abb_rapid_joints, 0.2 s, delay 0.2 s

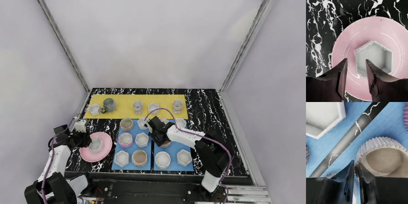R joints 44 100 62 -29 0 0, 258 -54 46, 28 27 -92, 70 -72 0, 6. L joints 29 61 32 -23 25 28, 248 378 84, 69 -11 -71, -14 -99 2, 30. Camera -121 -54 885, 65 4 -76, 4 -100 -2
T_ROB_R: MoveAbsJ [44.5,100.2,62.2,-29.0,0.1,0.0], vmax, fine, tool0;
T_ROB_R: g_MoveTo 6.5;
T_ROB_L: MoveAbsJ [28.7,60.8,31.5,-23.3,25.1,27.7], vmax, fine, tool0;
T_ROB_L: g_MoveTo 30.0;

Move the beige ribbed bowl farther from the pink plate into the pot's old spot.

T_ROB_R: MoveAbsJ [44.4,101.1,61.1,-27.0,0.0,0.0], vmax, fine, tool0;
T_ROB_R: g_MoveTo 21.7;
T_ROB_L: MoveAbsJ [27.9,67.3,24.2,-8.8,23.8,26.4], vmax, fine, tool0;
T_ROB_L: g_MoveTo 30.6;
